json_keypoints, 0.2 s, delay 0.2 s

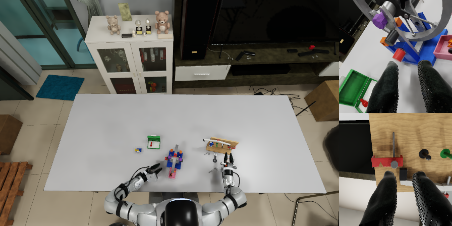R 329 -341 92, 98 -19 -10, 20 98 3, 18. L 260 96 90, 57 -78 -24, -72 -34 -60, 21. Camera 28 42 1169, 49 -1 -87, -1 -100 0
{"right": {"points": [212.2, -317.3, 103.3, 325.6, -359.3, 91.2, 333.1, -321.8, 92.3]}, "left": {"points": [191.2, 190.0, 119.1, 245.3, 88.9, 78.3, 274.5, 102.8, 102.6]}}

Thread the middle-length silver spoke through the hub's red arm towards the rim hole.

{"right": {"points": [209.5, -321.8, 103.7, 322.1, -365.9, 92.3, 330.2, -328.9, 92.4]}, "left": {"points": [191.4, 189.8, 119.3, 245.6, 88.7, 78.6, 274.7, 102.6, 102.8]}}
